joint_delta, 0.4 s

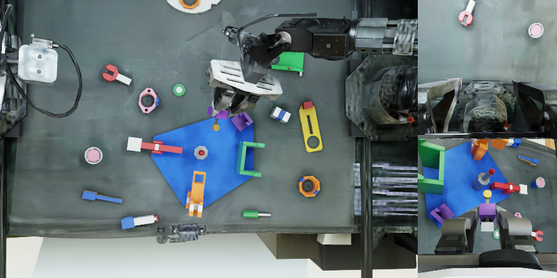R joints -12 0 31 50 47 47, -46 -63 131, -48 43 -77, 12 89 43, 24. L joints -2 -35 31 0 90 -3, -5 290 244, 1 -7 -100, -100 0 -1, 63. Camera -122 0 852, 3 -6 -100, 0 -100 6

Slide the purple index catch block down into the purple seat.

R506454573558457638476
